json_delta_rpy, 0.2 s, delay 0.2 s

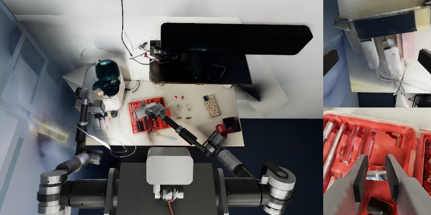R 564 143 39, 58 31 -75, 42 -91 -5, 17. L 473 424 117, 2 1 -100, -1 -100 -1, 82. Camera -21 26 1234, 44 -2 -90, -1 -100 2

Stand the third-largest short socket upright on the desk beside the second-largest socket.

{"right": {"position": {"x": -0.9, "y": 0.0, "z": -0.2}, "rotation": {"roll": 0.0, "pitch": 0.2, "yaw": -0.2}, "grip": 0.17}}
